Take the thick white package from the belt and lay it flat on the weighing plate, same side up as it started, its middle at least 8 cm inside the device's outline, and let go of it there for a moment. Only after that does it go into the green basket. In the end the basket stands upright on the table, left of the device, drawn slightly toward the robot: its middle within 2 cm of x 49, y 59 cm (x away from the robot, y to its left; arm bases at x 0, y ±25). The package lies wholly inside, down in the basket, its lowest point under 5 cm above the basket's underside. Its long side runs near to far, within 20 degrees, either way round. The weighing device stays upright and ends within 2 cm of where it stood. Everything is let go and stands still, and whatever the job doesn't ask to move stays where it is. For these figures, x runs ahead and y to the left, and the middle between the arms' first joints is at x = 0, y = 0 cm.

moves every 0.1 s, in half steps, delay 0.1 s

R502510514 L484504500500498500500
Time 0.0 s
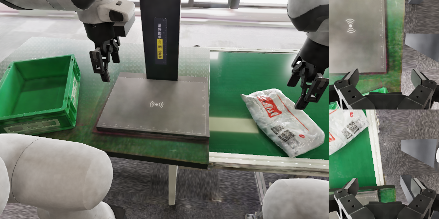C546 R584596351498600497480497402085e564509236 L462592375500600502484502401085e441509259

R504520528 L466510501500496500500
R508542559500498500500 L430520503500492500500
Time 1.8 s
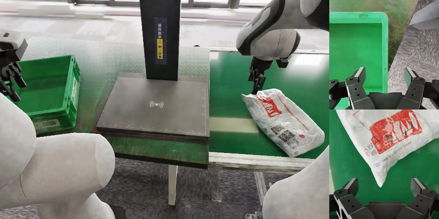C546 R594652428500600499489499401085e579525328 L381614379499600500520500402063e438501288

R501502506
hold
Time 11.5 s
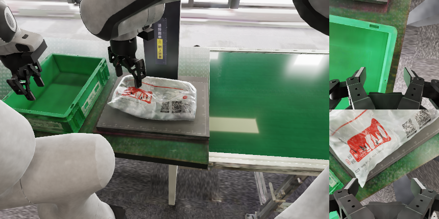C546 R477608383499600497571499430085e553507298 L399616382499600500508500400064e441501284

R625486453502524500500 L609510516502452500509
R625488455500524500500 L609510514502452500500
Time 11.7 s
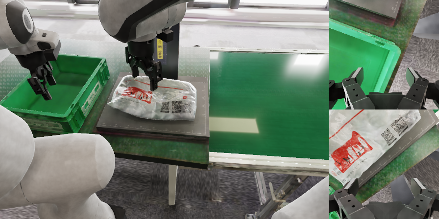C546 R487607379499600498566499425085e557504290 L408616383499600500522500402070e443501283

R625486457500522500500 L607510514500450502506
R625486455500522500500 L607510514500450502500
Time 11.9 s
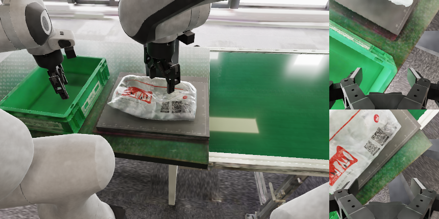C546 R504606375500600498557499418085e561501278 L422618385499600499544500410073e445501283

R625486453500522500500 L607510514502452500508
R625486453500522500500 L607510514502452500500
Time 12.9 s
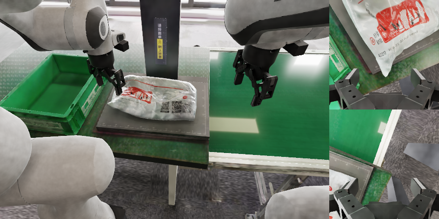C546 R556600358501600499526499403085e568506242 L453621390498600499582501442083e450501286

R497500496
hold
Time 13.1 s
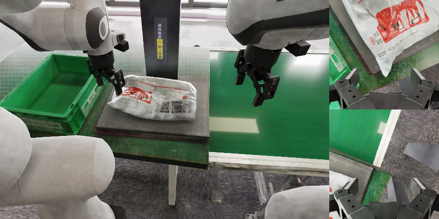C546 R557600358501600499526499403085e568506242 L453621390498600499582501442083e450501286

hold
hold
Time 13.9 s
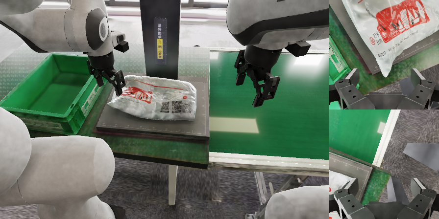C546 R557600357501600499526499403085e568506242 L453623390499600500582501443083e450501287

L503584506
L501572504
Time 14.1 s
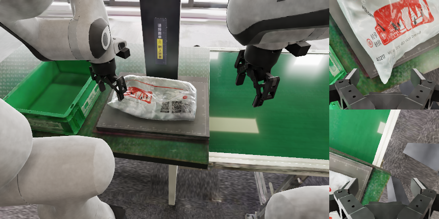C546 R557600357501600499526499403085e568506242 L454632390500600499582500443083e449501295

L501550504
L499526504
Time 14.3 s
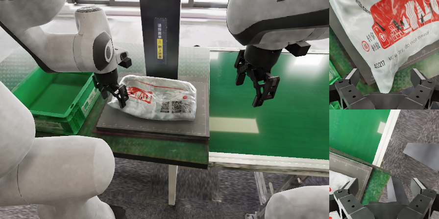C546 R557600357501600499526499403085e568506242 L454638390500600499582500443083e449501300

L498526500
L498518502498500500460
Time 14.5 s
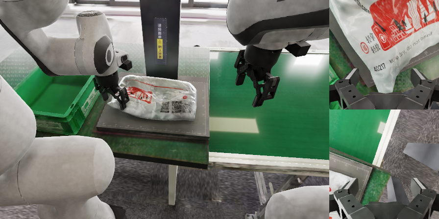C546 R557600357501600499526499403085e568506242 L454640390500600499582500443083e449501302

L500508502500500500460
L501498504500500502460
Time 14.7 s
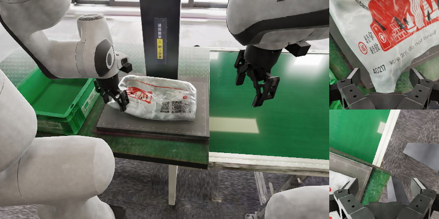C546 R557600357501600499526499403085e568506242 L454641390500600499582500443071e449501304

L500498500500500502460
L498500500498500500460
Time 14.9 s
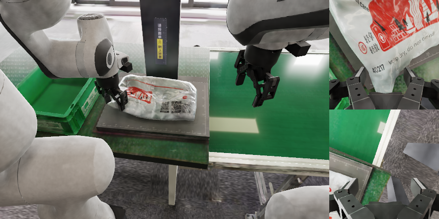C546 R557600357501600499526499403085e568506242 L454641390499600499582500443056e449501304

L498500500498500500460
L498500502500500500460
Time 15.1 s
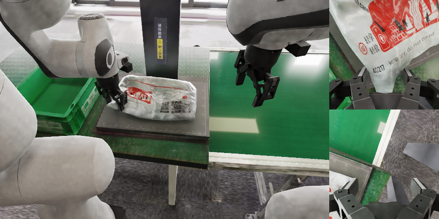C546 R557600357501600499526499403085e568506242 L454641390499600499582500443054e449501304

L502502502500500500460
L500502500500500500460
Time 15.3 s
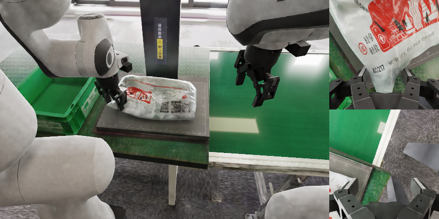C546 R557600357501600499526499403085e568506242 L454641390499600499582500443054e449501304

hold
L500488500
L500474500
L500452500
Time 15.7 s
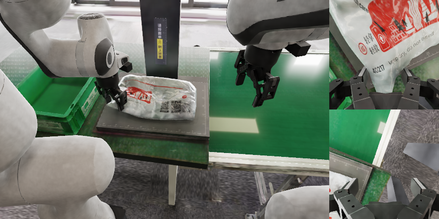C546 R557600357501600499526499403085e568506242 L454640390499600499582500443054e449501302

L502438498
L502448498
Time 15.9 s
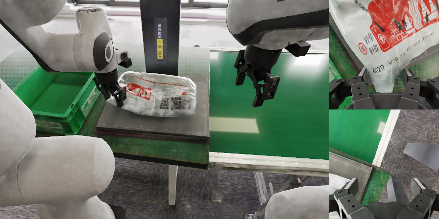C546 R557600357501600499526499403085e568506242 L454635391499600499582500443054e449501298

L502462498
L502486498
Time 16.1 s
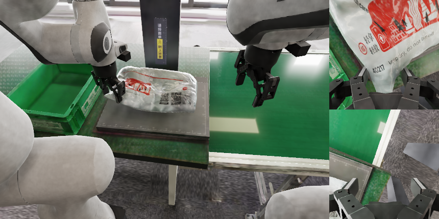C546 R557600357501600499526499403085e568506242 L454629390499600499582500443054e450501293

L502494498
hold
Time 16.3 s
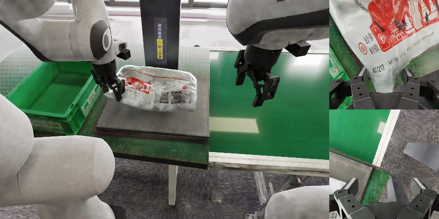C546 R557600357501600499526499403085e568506242 L454629390499600499582500443054e450501293

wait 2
L493490491500496500490
L482482486500490500490
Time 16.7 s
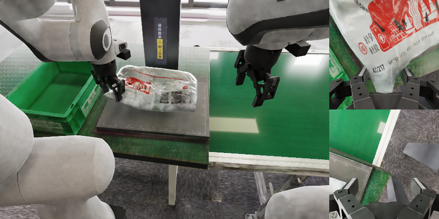C546 R557600357501600499526499403085e568506242 L454629390499600499582500443054e450501292

L464466475500480502490
L455458466498474502490
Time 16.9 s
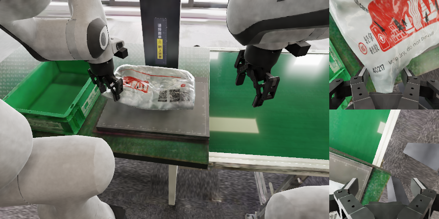C546 R557600357501600499526499403085e568506242 L451626389499600499585500448053e450501288

L442444455498468502490
L435436452498462502490
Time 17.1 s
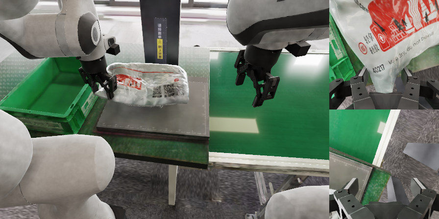C546 R557600357501600499526499403085e568506242 L445620384499600498592500461053e451502279

L429438455499458504490
L432446459497456504490
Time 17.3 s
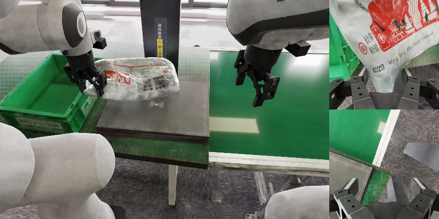C546 R557600357501600499526499403085e568506242 L437613379499600497597501476053e453504271

L439468470497454504490
L443480479497454504490
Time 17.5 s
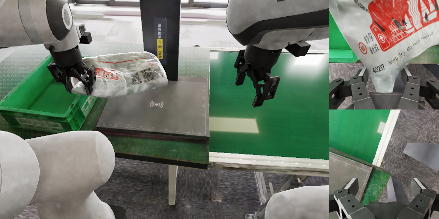C546 R557600357501600499526499403085e568506242 L430609376498600496600502494053e456505268

L448492491497454504490
L449492499497454504490
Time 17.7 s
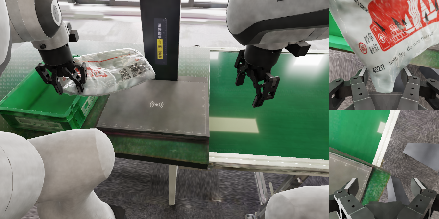C546 R557600357501600499526499403085e568506242 L425608374498600495599503512053e457505268

L451494513497456504490
L452496521497456504490
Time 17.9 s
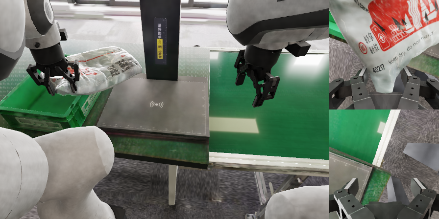C546 R557600357501600499526499403085e568506242 L419607375498600493596504529053e458504271

L456496532497454504490
L455496538497454504490
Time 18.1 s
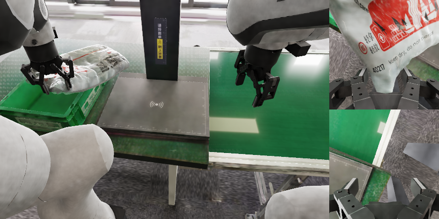C546 R557600357501600499526499403085e568506242 L415607378498600492589505545053e457503277

L456496550497458504490
L459498554496460503490
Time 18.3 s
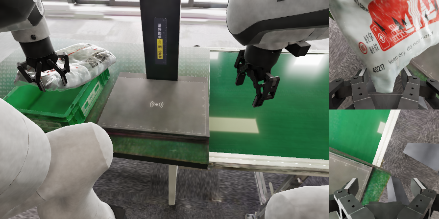C546 R557600357501600499526499403085e568506242 L410607383498600491580507559053e455502284

L465498553496466503490
L470496544496472503490
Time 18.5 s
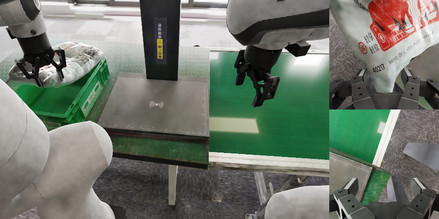C546 R557600357501600499526499403085e568506242 L406607389499599490572508569053e452501290

L480496531498480502490
L485498522498486502490
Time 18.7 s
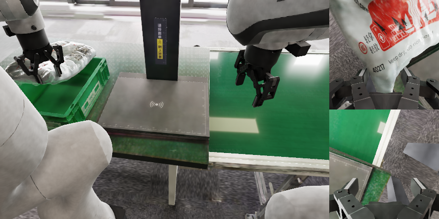C546 R557600357501600499526499403085e568506242 L404607392500599489566508575053e450501294

L493500511498494502490
L497500504
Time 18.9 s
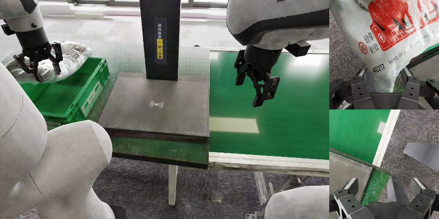C546 R557600357501600499526499403085e568506242 L403607393500599489564509577053e449501296

hold
hold
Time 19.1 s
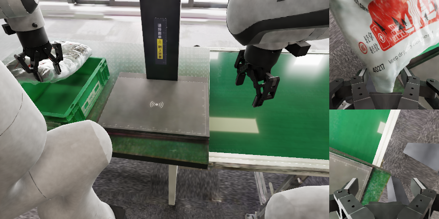C546 R557600357501600499526499403085e568506242 L403607394499599488564509576053e448501297

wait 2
L498510500502498500490
L498524500
L498550502
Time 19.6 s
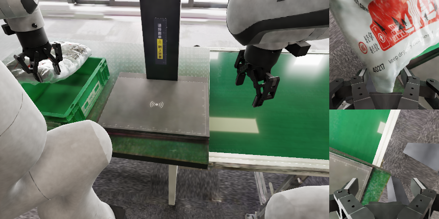C546 R557600357501600499526499403085e568506242 L403608393499599489563509577053e448501297

L501566504
L499572504
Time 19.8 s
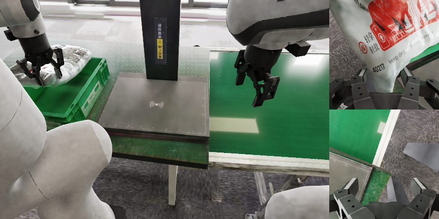C546 R557600357501600499526499403085e568506242 L403613393500599489563509577053e447501299

L498568502
L498566502
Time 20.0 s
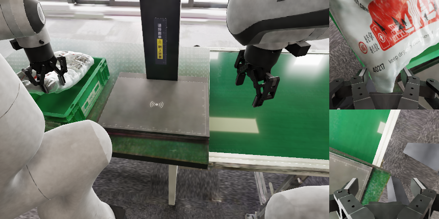C546 R557600357501600499526499403085e568506242 L403621393500599489563509577053e445501302

L500570502
L500566502
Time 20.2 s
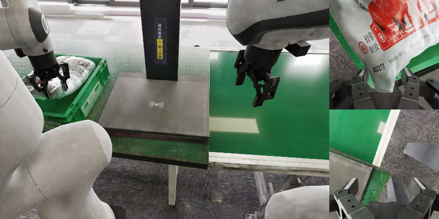C546 R557600357501600499526499403085e568506242 L403628393500599489563509577053e443502306

L498558502
L498540502
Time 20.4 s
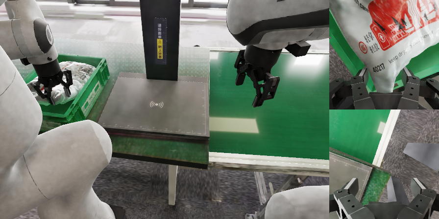C546 R557600357501600499526499403085e568506242 L403636393500599489563509577052e440503310

L498530502
L498524500
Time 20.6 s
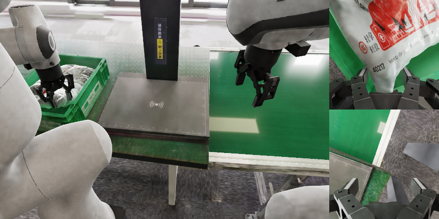C546 R557600357501600499526499403085e568506242 L403639394500599489563509577052e438503313

L498524500
L498516500
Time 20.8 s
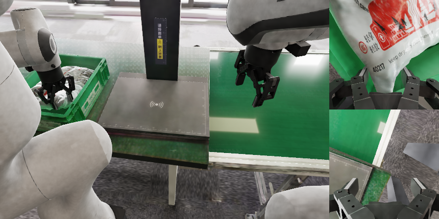C546 R557600357501600499526499403085e568506242 L403641393500599489563509577052e437504314

L498506500
hold
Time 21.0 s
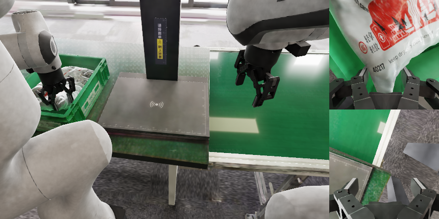C546 R557600357501600499526499403085e568506242 L403641394500599490563508577052e437504314

hold
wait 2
L502502500500500500514
